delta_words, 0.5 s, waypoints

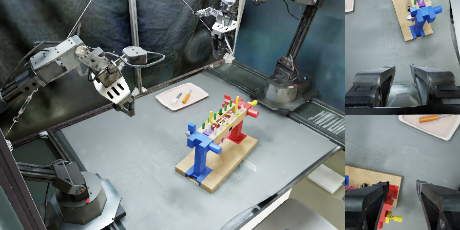R 166 458 978, -21 98 0, 50 10 86, 36. L -116 451 621, 38 89 25, 54 1 -84, 23. Camera 755, 0 60 80, 100 0 0

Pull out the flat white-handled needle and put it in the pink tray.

R right 38 up 21 near 7 ccw 15 tipleft 3 close 1 L right 0 tipaway 0 open 1
